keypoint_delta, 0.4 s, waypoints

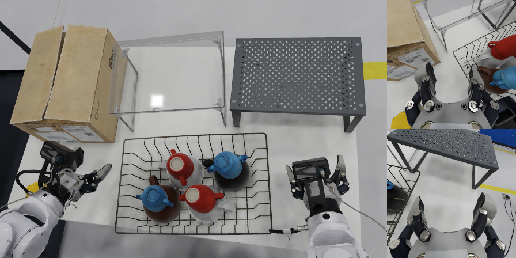R 141 769 210, -2 37 93, 99 -15 8, 107. L -382 725 231, 37 49 79, 89 6 -45, 77. Camera 887, -17 91 37, 98 18 0

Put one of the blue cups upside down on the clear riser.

L625470509529505442567512481
